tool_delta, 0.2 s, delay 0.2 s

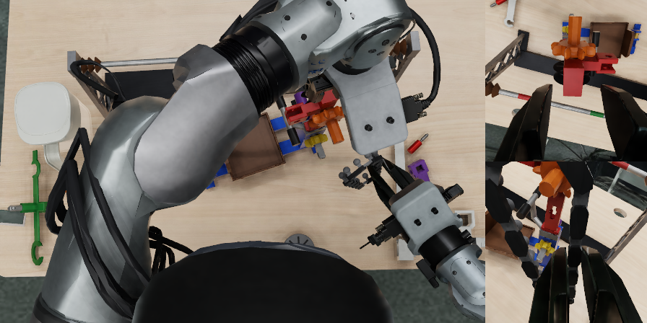R 163 640 111, -47 36 81, 80 -20 56, 9. L 95 555 184, 0 100 -2, -95 -1 -32, 38. Camera 821, 0 98 18, 100 0 0

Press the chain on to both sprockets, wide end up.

R492488518488506521491 L499498496501499500501
